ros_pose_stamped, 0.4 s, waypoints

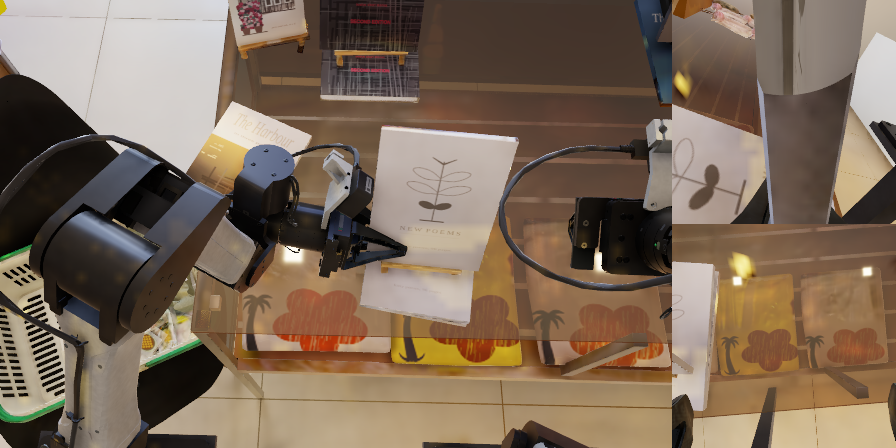R 243 -305 217, 48 -2 -88, -1 -100 2, 97. L 269 -87 79, -13 -98 -12, -91 7 41, 12. Camera 6 -12 792, 37 0 -93, 3 -100 1
right_pose: {position: {x: 0.2430, y: -0.3049, z: 0.2174}, orientation: {x: 0.969, y: -0.004, z: 0.245, w: 0.011}}
right_gripper: {position: 0.0971}
left_pose: {position: {x: 0.2689, y: -0.0865, z: 0.0790}, orientation: {x: 0.600, y: -0.444, z: 0.321, w: 0.582}}
left_gripper: {position: 0.0121}

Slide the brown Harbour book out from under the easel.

right_pose: {position: {x: 0.2429, y: -0.3049, z: 0.2175}, orientation: {x: 0.969, y: -0.004, z: 0.245, w: 0.011}}
right_gripper: {position: 0.0982}
left_pose: {position: {x: 0.2677, y: -0.0902, z: 0.0728}, orientation: {x: 0.580, y: -0.461, z: 0.326, w: 0.587}}
left_gripper: {position: 0.0053}
